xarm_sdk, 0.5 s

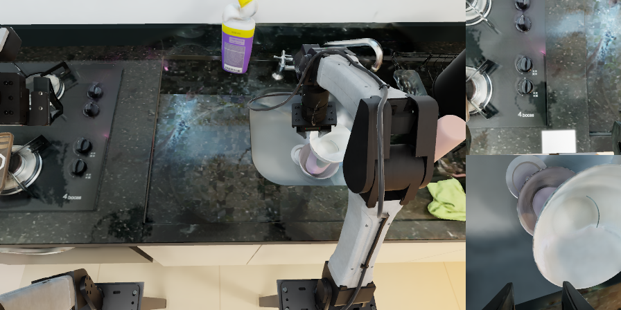R 388 -259 223, -4 -24 -97, -10 -97 24, 34. L 277 295 474, 46 -1 -89, 0 -100 1, 98. Camera -5 -8 870, 45 -6 -89, -2 -100 5
right.set_servo_cartesian([388.1, -258.5, 223.3, 166.2, 1.1, -6.2])
right.set_gripper_position(295)
left.set_servo_cartesian([277.3, 294.9, 473.7, 179.3, -27.7, 0.5])
left.set_gripper_position(850)

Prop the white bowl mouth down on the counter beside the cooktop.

right.set_servo_cartesian([397.9, -257.3, 216.8, 165.0, 0.8, -6.3])
right.set_gripper_position(294)
